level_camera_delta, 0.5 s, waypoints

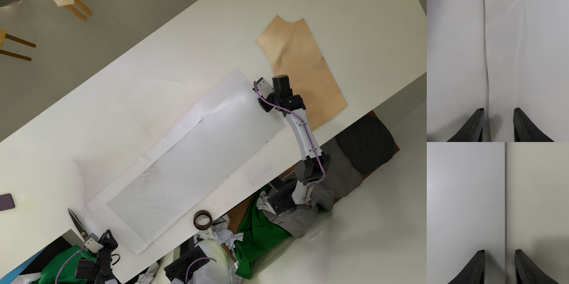R 329 1139 17, -23 97 9, 73 11 68, 24. L -395 1134 -612, -17 90 41, 72 -17 67, 24. Camera 1159, 9 98 -16, 100 -9 0

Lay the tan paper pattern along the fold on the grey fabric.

R505464497498501499501 L499471496495500496501
